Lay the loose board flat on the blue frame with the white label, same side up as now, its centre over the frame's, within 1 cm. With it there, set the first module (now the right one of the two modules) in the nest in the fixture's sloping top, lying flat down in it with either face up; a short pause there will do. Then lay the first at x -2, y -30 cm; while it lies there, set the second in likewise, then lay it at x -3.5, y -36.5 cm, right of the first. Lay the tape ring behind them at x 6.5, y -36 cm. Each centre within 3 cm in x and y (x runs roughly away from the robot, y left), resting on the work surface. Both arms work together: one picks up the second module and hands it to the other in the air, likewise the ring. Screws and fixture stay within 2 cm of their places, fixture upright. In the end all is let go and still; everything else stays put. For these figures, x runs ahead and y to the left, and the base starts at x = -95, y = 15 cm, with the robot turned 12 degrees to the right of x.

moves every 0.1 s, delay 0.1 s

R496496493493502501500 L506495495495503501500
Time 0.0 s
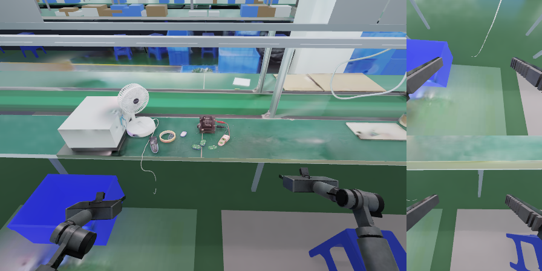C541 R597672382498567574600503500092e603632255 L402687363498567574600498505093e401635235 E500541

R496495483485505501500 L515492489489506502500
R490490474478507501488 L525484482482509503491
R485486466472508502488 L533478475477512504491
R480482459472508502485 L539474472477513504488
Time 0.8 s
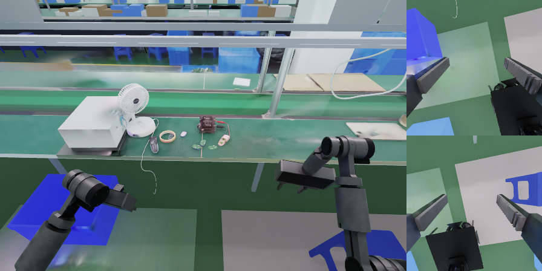C541 R581660353503598520598502479067e588622279 L428672342505596527597502474073e404630263 E500541

R472489449496501500492 L547479467491505502492
R473492448498500500490 L549483464494503501491
R475492451499500500492 L549484466497501500494
R480494460498500500493 L548486464498501500492
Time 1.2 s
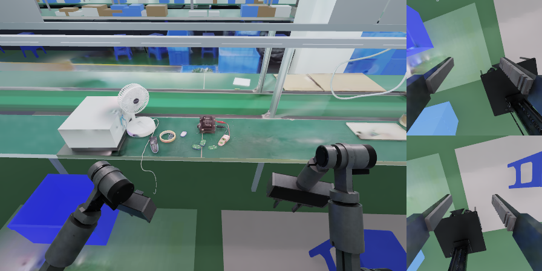C541 R569654331503599516597501477054e581625273 L449664328504599514595501468062e419628268 E500541

R485496470499500500495 L549486464500501500494
R491498478 L548487465500500500492
R494499484 L547487465500500499494
R497500489 L537489472500500500494
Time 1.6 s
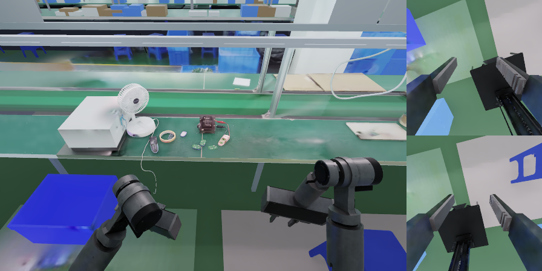C541 R562651320502599515597501477049e577627267 L470658313504599513594500467053e433627263 E500541

R498501491 L528492479
R501501495 L520494486
R503502498 L515495489
R503502498e495500497 L510496492e513497490
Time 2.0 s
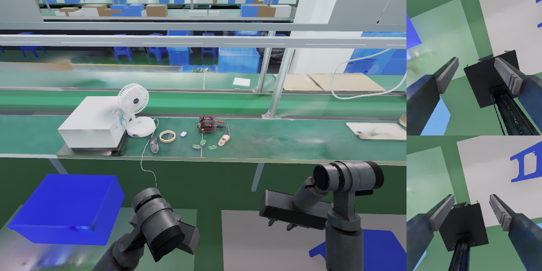C541 R560651317502599515597501477049e575627265 L481655305504599513594500466049e442625259 E500541

R503502499e494499497 L508497495e511498490
R502502499 L505498497
R502502498 L502499499
R502501499
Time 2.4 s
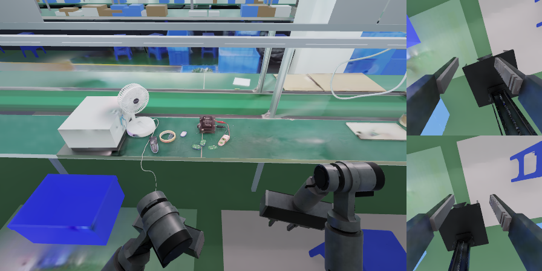C541 R561651317502599515597501477049e574627264 L483655303504599513594500466049e445625256 E500541

hold
hold
hold
B505500501
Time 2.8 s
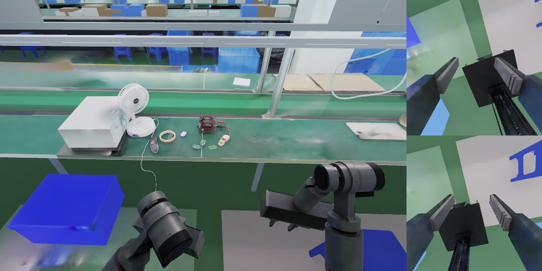C541 R561651317503599515597501477049e574627265 L483655303504599513594500466049e445625257 E500541

B510500501
B515500501
B517500500
B518500500
B518500500
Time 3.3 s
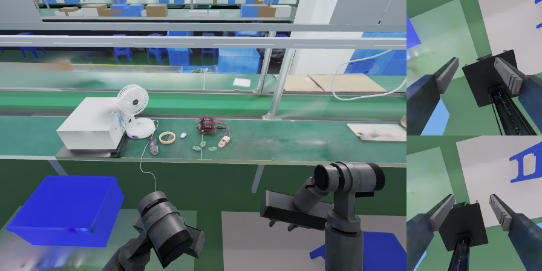C541 R556656316503599515597501475049e568632264 L478659303504599513594500465049e439629258 E500541

B518500500
B518499500
B518499500
B518499500
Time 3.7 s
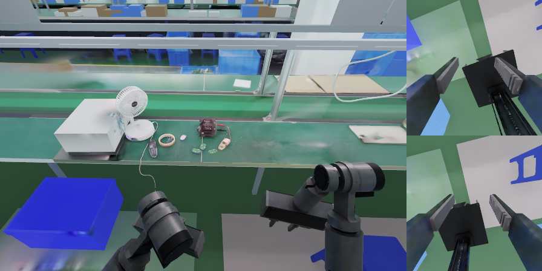C541 R557657315503599515597501476049e569633262 L478660302504599513594500466049e440630256 E500541

B518499500
B518499500
B518499500
B518499500
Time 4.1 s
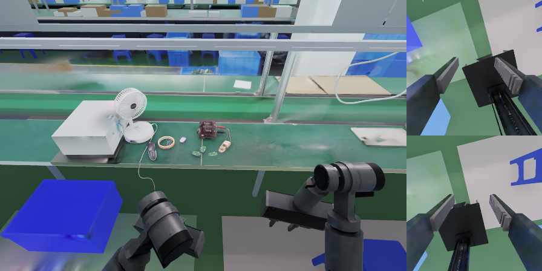C541 R560656316503599515597501477049e573632264 L482659302504599513594500466049e444629256 E500541

B518499500
B518499500
B518499500
B518499500
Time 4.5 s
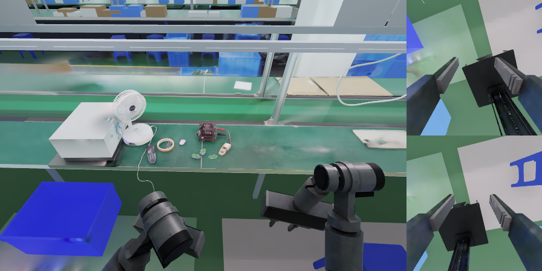C541 R561652319503599515597501476049e574628266 L483655305504599513594500466049e445626259 E500541

B518499500
B518500500
B518500500
B518499500
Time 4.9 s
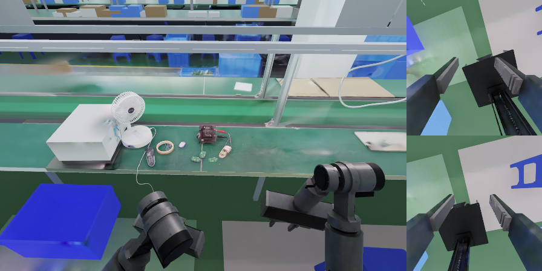C541 R561648317503599515597501476049e574624264 L483651304504599513594500466049e445622258 E500541

B518499500
B518499500
B518499500
B518499500
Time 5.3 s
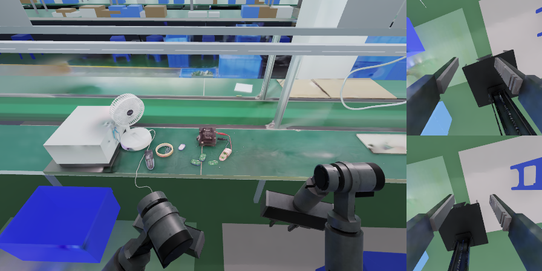C540 R560652319503599515597501476049e572627266 L482655305504599513594500465049e444625260 E500541

B518499500
B518499500
B518499500
B518499500
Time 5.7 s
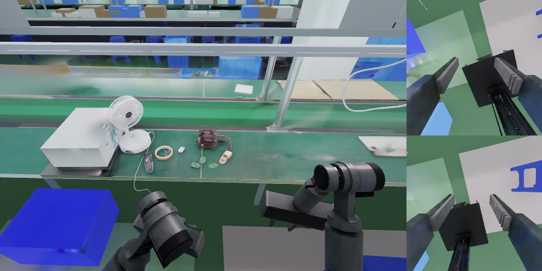C541 R558652319503599515597501476049e571628266 L480656306504599513594500466049e442626260 E500541

B518499500
B518500500
B518500500
B518499500
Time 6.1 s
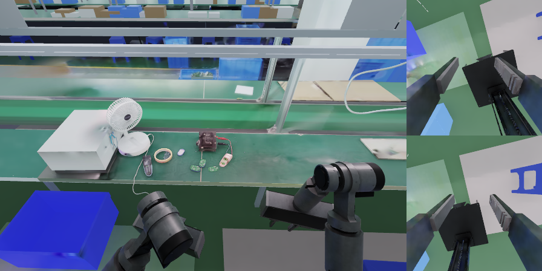C541 R559653317503599515597501476049e572629264 L481656304504599513594500465049e443626258 E500541

B518499500
B518499500
B518499500
B518499500
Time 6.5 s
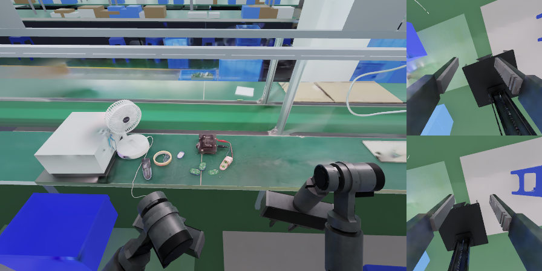C541 R558654319503599515597501476049e571630266 L480657305504599513594500466049e442627259 E500541

B518499500
B518499500
B517499500
B517499500
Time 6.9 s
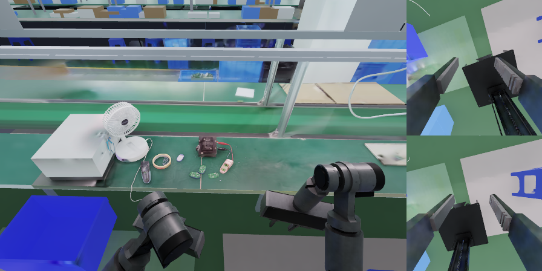C541 R558654318503599515597501475049e570629265 L480657306504599513593500464049e441627260 E500541

B518499500
B518499500
B518500500
B518500500
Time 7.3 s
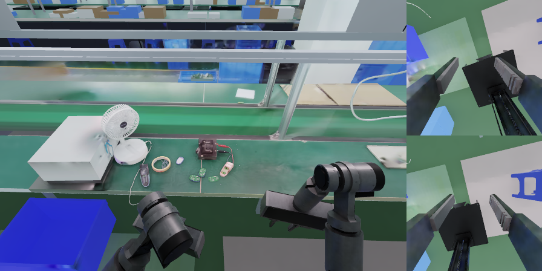C541 R562653319503599515597501476049e574629266 L483656305504599513594500466049e445626259 E500541

B518499500
B518499500
B518499500
B518499500
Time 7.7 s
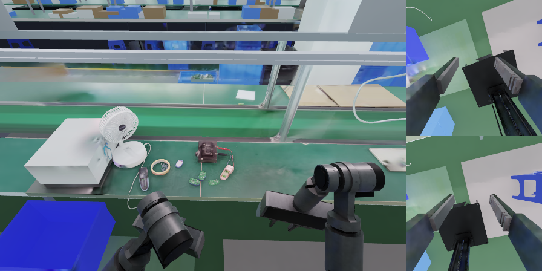C541 R560654319503599515597501476049e573630266 L482657306504599513594500466049e444627260 E500541

B518499500
B518499500
B518499500
B518499500
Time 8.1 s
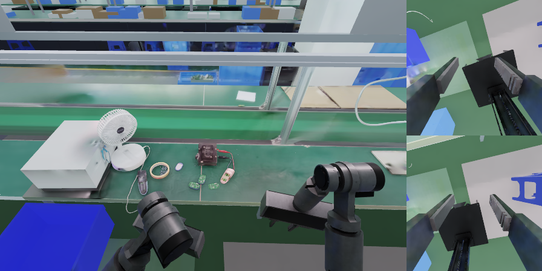C540 R562649318503599515597501477049e575625265 L484653304504599513594500466049e446623258 E500541

B518499500
B518499500
B518500500
B518500500
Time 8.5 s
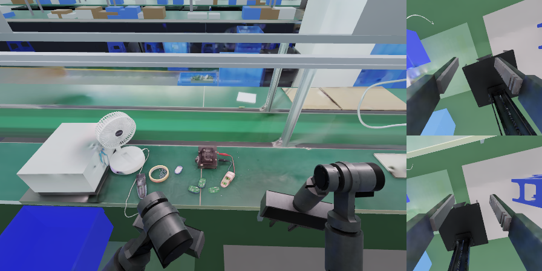C541 R559656319503599515597501476049e572631266 L481659305504599513594500466049e443629259 E500541

B518499500
B518499500
B518499500
B518499500
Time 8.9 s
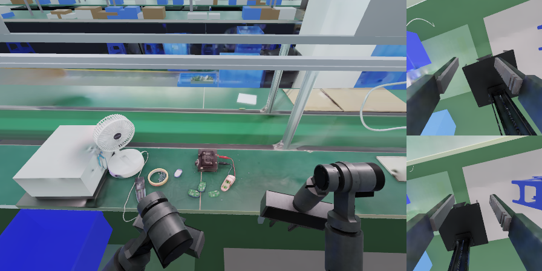C541 R558654318503599515597501476049e570630265 L480657304504599513594500465049e441627259 E500541

B518499500
B518499500
B518499500
B518499500
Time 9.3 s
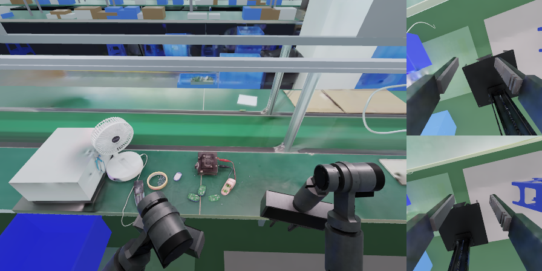C541 R559654319503599515597501476049e571630266 L481657306504599513594500465049e442627260 E500541

B518499500
B518499500
B518499500
B518500500
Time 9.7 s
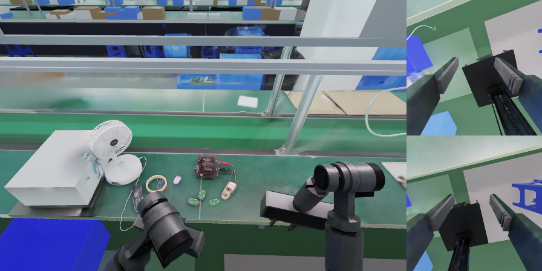C541 R558655316503599515597501477049e571630264 L480658303504599513594500466049e442628256 E500541

B518500500
B518499500
B518499500
B518499500
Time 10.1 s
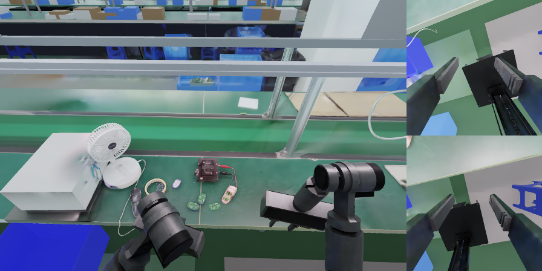C541 R561655320503599515597501476049e573631267 L482658307504599513594500465049e444628261 E500541

B518499500
B517499500
B517499500
B517499500
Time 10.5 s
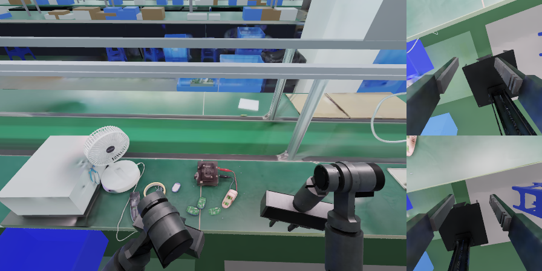C542 R559654313503599515597501475049e571630260 L481657300504599513594500465049e442627255 E500541

B518499500
B518499500
B518499500
B518499500
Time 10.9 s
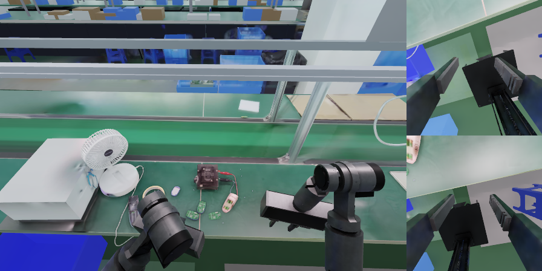C541 R560657317503599515597501476049e572632264 L482660303504599513594500465049e443630258 E500541

B518500500
B518500500
B518499500
B518499500
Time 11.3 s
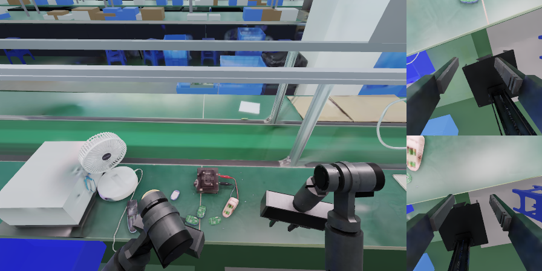C541 R559655318503599515597501476049e571630265 L480658305504599513594500465049e442628259 E500541

B518499500
B518499500
B518499500
B518499500
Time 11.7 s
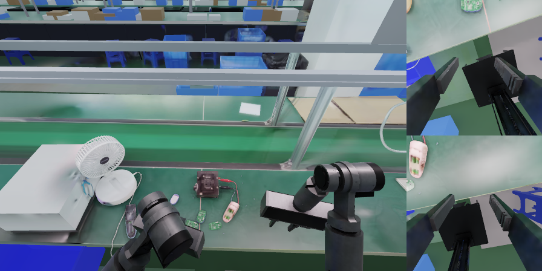C541 R558654319503599515597501476049e571630266 L480658306504599513594500466049e442628260 E500541

B518499500
B518499500
B518499500
B518499500
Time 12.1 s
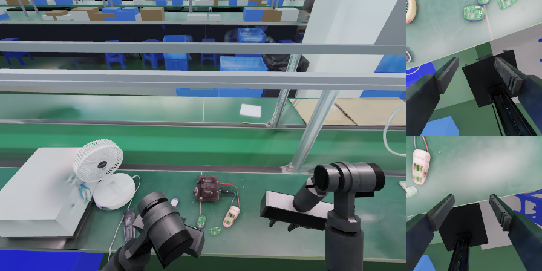C540 R560652319503599515597501476049e572627266 L482655305504599513594500466049e444625259 E500541

B518499500
B518500500
B518500500
B518499500
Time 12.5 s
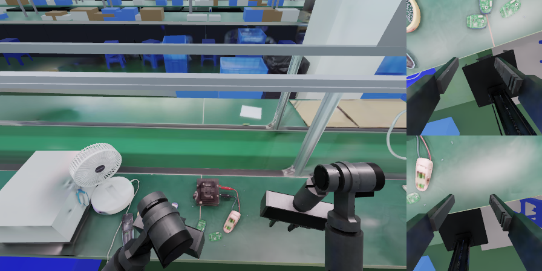C541 R559653318503599515597501477049e572629266 L481656304504599513594500467049e443626258 E500541

B518499500
B518499500
B518499500
B518499500
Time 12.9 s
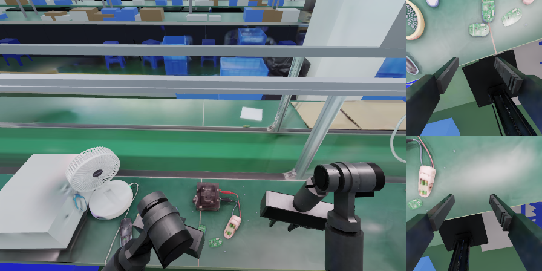C541 R560655320503599515597501476049e573630267 L482658307504599513594500466049e444628261 E500541

B518499500
B518499500
B518499500
B518499500
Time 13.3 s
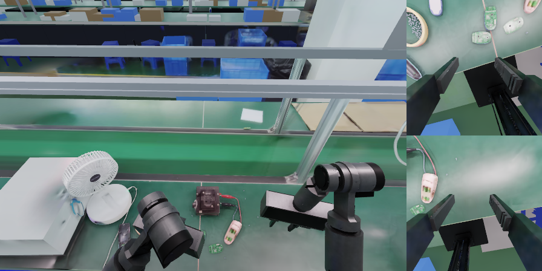C541 R558655317503599515597501475049e570630264 L480658304504599513594500465049e441628258 E500541

B518499500
B513500500
B508500500
hold
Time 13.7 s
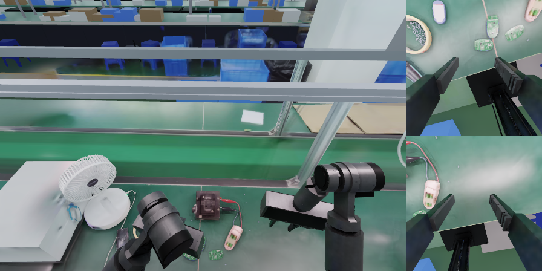C541 R561652320503599515597501477049e574627267 L483655306504599513594500466049e445625260 E500541

hold
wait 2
L508503501499509500500
L517507502499517501500
L523511504499524503495
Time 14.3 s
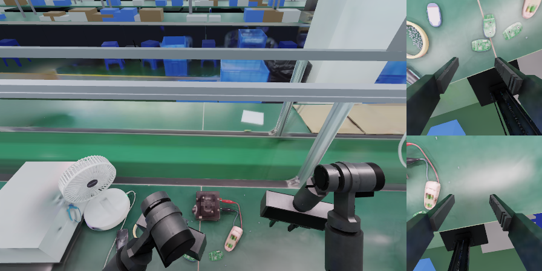C541 R561652320503599515597501477049e574627267 L485656306505599511591501458049e445624261 E500541

L528514504498530503495
L529514504497530503495
L530513504497530503500
L530512504498530503500e513484515
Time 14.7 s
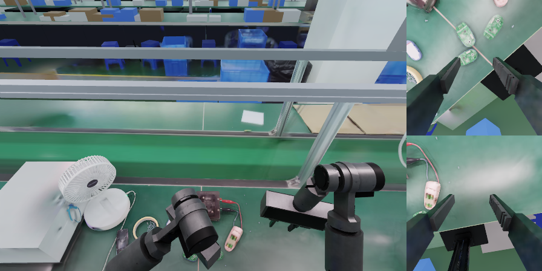C541 R561652320503599515597501477049e574627267 L497663307504600505563502423044e446620268 E500541

L529513504498530503500e516482514
L525516503498525503500
L522517504498521502500
L513515502499513501500
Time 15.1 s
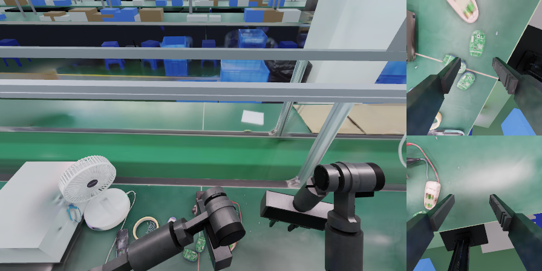C541 R561652320503599515597501477049e574627267 L509670309501600501526501403043e451614274 E500541

L506512502500505500500
L502510501e504501493
L500507500e504502491
L501503499
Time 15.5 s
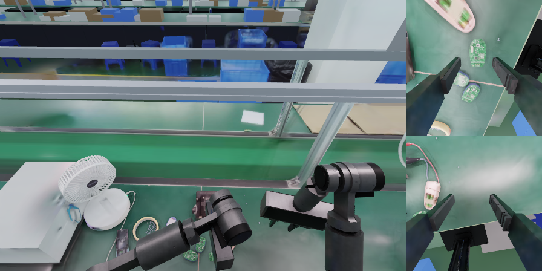C541 R561652320503599515597501477049e574627267 L511675310500600501517500401043e453612275 E500541

hold
hold
hold
L500507500
L501514500
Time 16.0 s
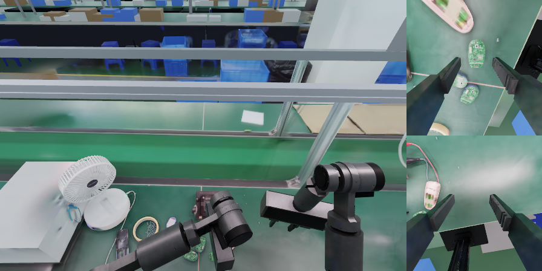C541 R561652320503599515597501477049e574627267 L512676309501600500517500401043e453613274 E500541

L501514500
L500512501
L500509501
L501507500e504501493
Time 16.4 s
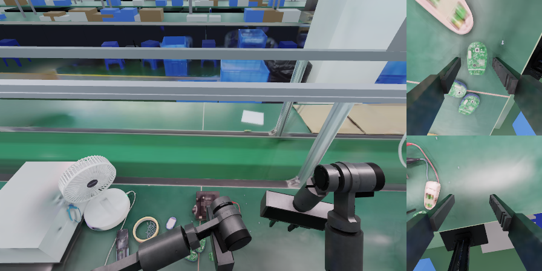C541 R561652320503599515597501477049e574627267 L512681310501600500517500401043e453613273 E500541

L500505500e505501492
L501503499
L501502499500500500477
L500500500500500500477
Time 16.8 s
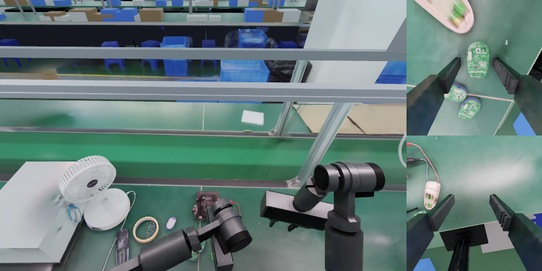C541 R561652320503599515597501477049e574627267 L512683310500600501517500401038e454614272 E500541

L500500500500500500486
L500500500500500500492
L499500500500500500492
L500500500500500500492
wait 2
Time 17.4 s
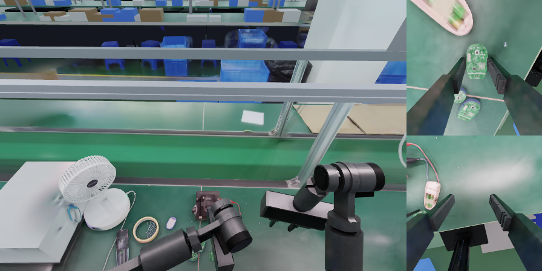C541 R561652320503599515597501477049e574627267 L513683310501600501517500401028e454614272 E500541

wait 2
L499493500
L499487500
L497486502500497500490
L494485504500495500490
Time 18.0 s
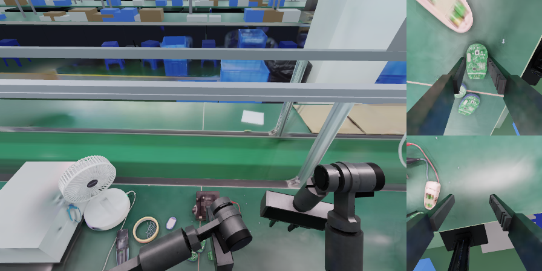C541 R561652320503599515597501477049e574627267 L512681309500600500518500402028e454614272 E500541

L489485508500492500490
L485485510500490500490
L471492519500480500490
L459498527500471500490
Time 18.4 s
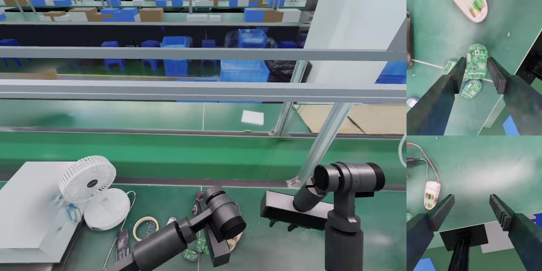C541 R561652320503599515597501477049e574627267 L506675313501600500533500406028e452614272 E500541

L454500529500469500490
L455500529500469500490
L455500529500470500490e479505511
L455500530500470500490e479503513
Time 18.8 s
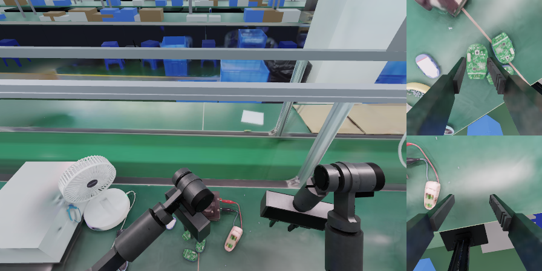C541 R561652320503599515597501477049e574627267 L486675326501600500573500432028e445618274 E500541

L461501526500474500490
L469502521500478500490
L482508512500488500490
L494513505500496500490
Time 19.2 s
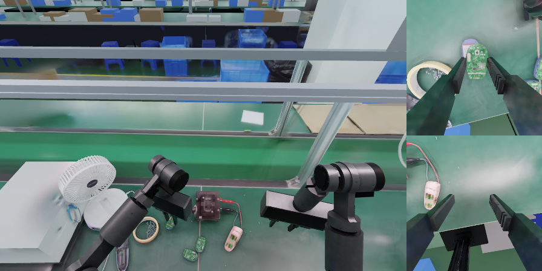C541 R561652320503599515597501477049e574627267 L471676336500600500593500462028e439619277 E500541

L498512501
L500509500
L500506500
L500504500
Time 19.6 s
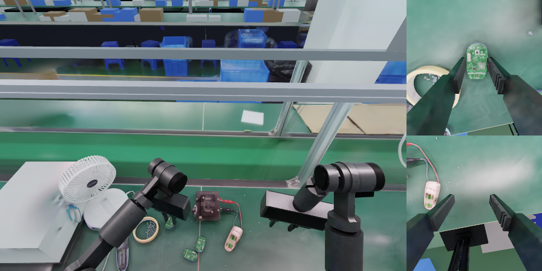C541 R561652320503599515597501477049e574627267 L470680337500600500593500464028e438619277 E500541

hold
Le495501502
Le495500502
hold
